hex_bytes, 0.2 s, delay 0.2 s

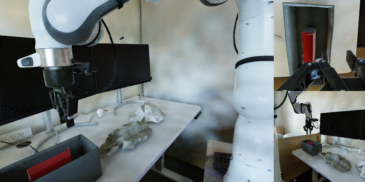R -225 191 423, 0 100 0, 76 0 -65, 39. Camera 458, -1 24 97, 100 4 0

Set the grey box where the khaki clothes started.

7FF8058038008008008D5
